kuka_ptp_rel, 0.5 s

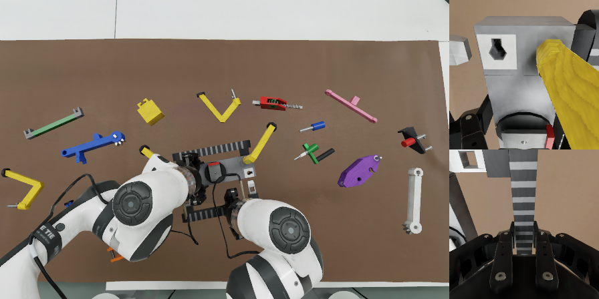R joints 6 5 37 -137 20 149 108, 360 -11 46, -4 26 -97, -99 -17 -1, 25. L joints -2 9 -38 -134 -1 157 -133, 467 64 44, 13 -24 -96, 98 18 9, 69. Camera 462 0 748, 11 0 -99, 0 -100 0

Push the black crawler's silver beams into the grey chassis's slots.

R: GRIP(0.4)
L: PTP_REL {A1 1.10, A2 1.28, A3 -0.31, A4 3.28, A5 -2.45, A6 -5.49, A7 1.96}
L: GRIP(28.7)
